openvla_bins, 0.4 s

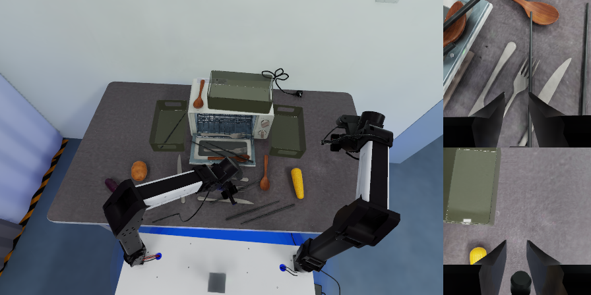R 432 -10 873, 1 4 100, 100 6 -1, 24. L 33 150 924, 35 23 91, 44 81 -38, 29. Camera 939, 2 -52 -85

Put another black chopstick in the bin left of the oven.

128 128 128 128 128 128 70 137 136 127 130 132 132 86
